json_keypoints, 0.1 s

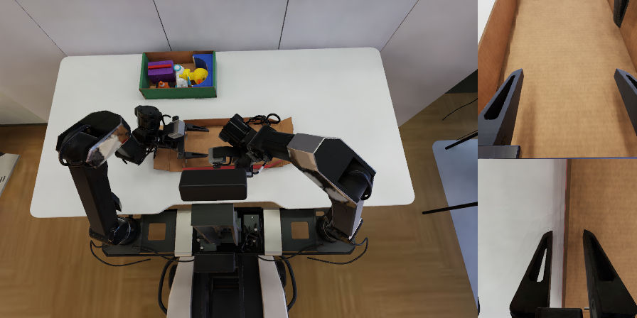R 186 -27 38, 1 34 -94, 100 3 2, 28. L 264 71 40, 2 -96 -29, -100 -2 -2, 81. Camera -48 -36 820, 31 0 -95, -1 -100 0
{"right": {"points": [185.4, -67.0, 151.3, 162.3, -27.3, 37.9, 209.9, -25.9, 38.6]}, "left": {"points": [261.8, 185.7, 75.0, 213.9, 70.1, 39.4, 314.4, 71.7, 41.0]}}

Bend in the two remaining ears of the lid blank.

{"right": {"points": [189.4, -76.0, 167.6, 166.1, -36.6, 54.1, 214.1, -35.5, 54.8]}, "left": {"points": [260.0, 185.9, 71.6, 211.8, 70.5, 35.7, 312.3, 72.5, 34.9]}}
